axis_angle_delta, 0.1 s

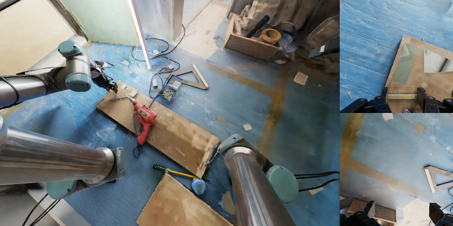R 375 -446 413, 46 3 -89, 3 100 5, 87. L 478 400 43, 1 0 -100, -21 -98 0, 51. Camera 112 1 646, 33 1 -95, 1 -100 -1

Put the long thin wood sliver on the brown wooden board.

left position: -0.1 -0.1 -0.5; rotation: -0.02 0.98 0.21 0.5; gripper: 6.5
